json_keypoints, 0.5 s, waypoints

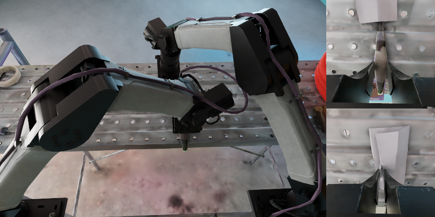R 422 -44 33, 33 1 -94, 2 -100 0, 8. L 255 -85 20, 56 2 -83, 2 -100 -1, 28. Camera -82 2 598, 58 -4 -81, -4 -100 1
{"right": {"points": [381.5, -45.2, 145.8, 421.4, -29.8, 32.8, 421.9, -58.3, 32.7]}, "left": {"points": [188.2, -87.5, 119.2, 255.4, -109.0, 19.3, 254.6, -60.9, 20.0]}}

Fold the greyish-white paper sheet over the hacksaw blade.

{"right": {"points": [382.0, -44.7, 142.4, 425.1, -34.2, 30.4, 425.4, -54.2, 30.5]}, "left": {"points": [188.0, -87.6, 119.1, 255.4, -95.4, 19.6, 255.1, -75.4, 19.9]}}
